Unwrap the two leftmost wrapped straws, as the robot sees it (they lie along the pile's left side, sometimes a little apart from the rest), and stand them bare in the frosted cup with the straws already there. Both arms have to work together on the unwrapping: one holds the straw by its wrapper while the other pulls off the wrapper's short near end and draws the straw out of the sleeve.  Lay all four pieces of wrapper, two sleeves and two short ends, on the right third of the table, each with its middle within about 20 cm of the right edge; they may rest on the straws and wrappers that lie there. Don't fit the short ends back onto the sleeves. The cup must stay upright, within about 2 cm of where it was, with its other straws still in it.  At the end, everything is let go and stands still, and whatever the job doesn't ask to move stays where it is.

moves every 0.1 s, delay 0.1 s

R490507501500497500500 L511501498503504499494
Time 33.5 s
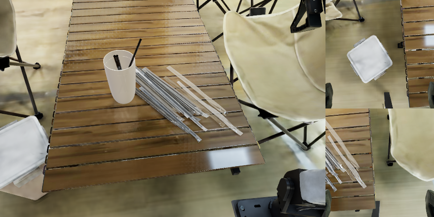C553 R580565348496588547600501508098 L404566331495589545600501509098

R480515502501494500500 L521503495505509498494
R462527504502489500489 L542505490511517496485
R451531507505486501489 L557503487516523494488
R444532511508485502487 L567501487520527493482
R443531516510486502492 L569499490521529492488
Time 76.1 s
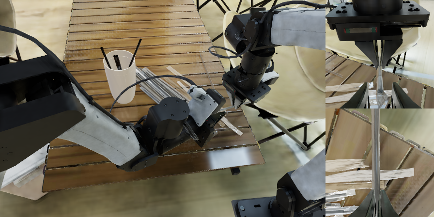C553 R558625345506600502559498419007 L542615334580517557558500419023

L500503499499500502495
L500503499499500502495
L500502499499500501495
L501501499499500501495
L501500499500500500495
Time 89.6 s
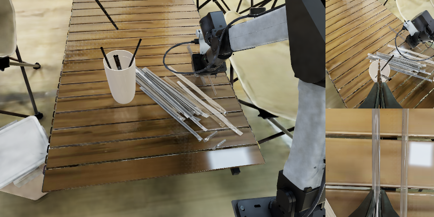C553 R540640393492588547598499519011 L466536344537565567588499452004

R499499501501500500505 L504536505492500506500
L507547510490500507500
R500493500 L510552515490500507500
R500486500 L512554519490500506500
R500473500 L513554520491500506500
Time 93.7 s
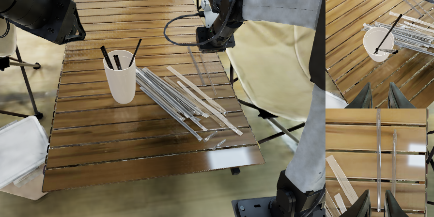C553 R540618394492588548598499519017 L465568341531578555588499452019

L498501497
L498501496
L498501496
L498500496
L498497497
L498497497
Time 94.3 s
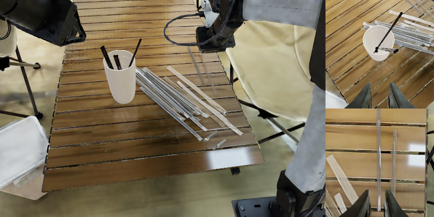C553 R540617394492588548598499519017 L465569341530578555588500452019

L498497497
L498498498
L498498498
L498498498
L498498498
L498498498
L498498498
L499498499
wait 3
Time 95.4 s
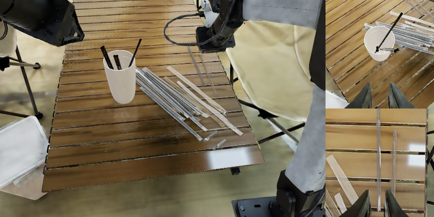C553 R540617394492588548598499519017 L464568341530577556588501452019

hold
hold
hold
hold
hold
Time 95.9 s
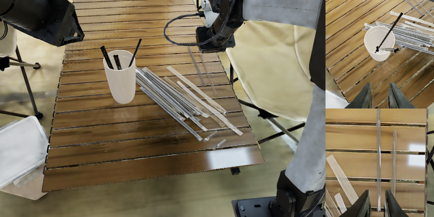C553 R540617394492588548598499519017 L464568341530577556588501452019

done
